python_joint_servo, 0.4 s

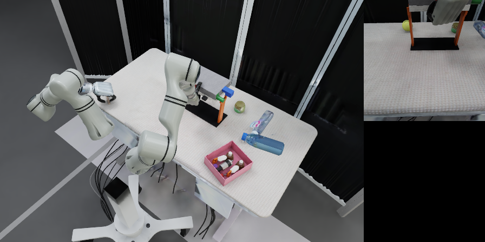R joints 123 -63 -20 -93 -40 -11 -149, 494 -32 225, 100 -1 1, 1 0 -100, 54, tips -19 89 119, -33 134 136, -29 87 77, -41 86 60, -60 81 54. L joints 23 -104 -99 -72 -115 61 -64, 250 435 18, -13 -12 -98, 82 -58 -4, 25, tips 16 94 111, 41 115 137, 36 84 80, 49 85 63, 64 81 53. Camera -328 -574 1150, 50 40 -77, 63 -78 0
right.servo_j([2.155, -1.108, -0.350, -1.617, -0.705, -0.196, -2.594])
right.gripper.move(0.054)
right.move_thumb(-0.019, 0.089, 0.119)
right.move_index(-0.033, 0.134, 0.136)
right.move_middle(-0.029, 0.087, 0.077)
right.move_ring(-0.041, 0.086, 0.060)
right.move_little(-0.060, 0.081, 0.054)
left.servo_j([0.408, -1.817, -1.729, -1.251, -2.011, 1.060, -1.125])
left.gripper.move(0.025)
left.move_thumb(0.016, 0.094, 0.111)
left.move_index(0.041, 0.115, 0.137)
left.move_middle(0.036, 0.084, 0.080)
left.move_ring(0.049, 0.085, 0.063)
left.move_little(0.064, 0.081, 0.053)

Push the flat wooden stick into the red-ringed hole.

right.servo_j([2.153, -1.221, -0.419, -1.605, -0.707, -0.082, -2.558])
right.gripper.move(0.005)
left.servo_j([0.373, -1.837, -1.734, -1.162, -2.023, 1.087, -1.054])
left.gripper.move(0.023)
